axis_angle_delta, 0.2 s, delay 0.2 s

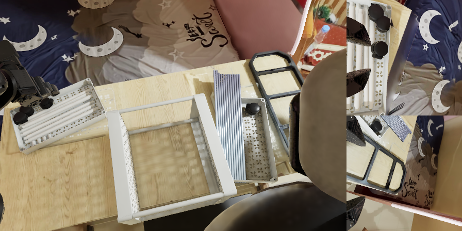R 367 -444 192, 73 32 -60, 37 -93 -4, 92. L 575 496 86, 43 15 -89, 34 -94 0, 43. Camera 82 159 767, 44 -10 -89, -21 -98 0

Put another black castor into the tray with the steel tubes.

left position: 0.1 1.5 -0.4; rotation: 0.15 -0.06 -0.99 1.7; gripper: 4.8
